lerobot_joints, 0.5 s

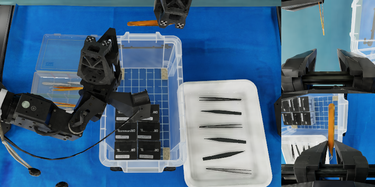R joints -28 17 -25 16 94 -24, 157 -37 263, -20 18 -96, 98 -1 -20, 11. L joints -13 6 24 80 80 -33, 111 63 252, 93 -29 -23, -24 0 -97, 41. Camera -163 -2 766, 30 2 -95, 2 -100 -1
{"right_j1.pos": -27.6, "right_j2.pos": 16.8, "right_j3.pos": -24.7, "right_j4.pos": 16.4, "right_j5.pos": 93.8, "right_j6.pos": -24.2, "right_grip.pos": 16, "left_j1.pos": -13.1, "left_j2.pos": 6.1, "left_j3.pos": 23.9, "left_j4.pos": 80.2, "left_j5.pos": 79.7, "left_j6.pos": -32.5, "left_grip.pos": 58}

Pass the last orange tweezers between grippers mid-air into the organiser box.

{"right_j1.pos": -25.9, "right_j2.pos": 19.9, "right_j3.pos": -31.0, "right_j4.pos": 16.6, "right_j5.pos": 95.7, "right_j6.pos": -22.7, "right_grip.pos": 0, "left_j1.pos": -11.5, "left_j2.pos": 9.2, "left_j3.pos": 20.0, "left_j4.pos": 82.0, "left_j5.pos": 79.3, "left_j6.pos": -31.4, "left_grip.pos": 60}
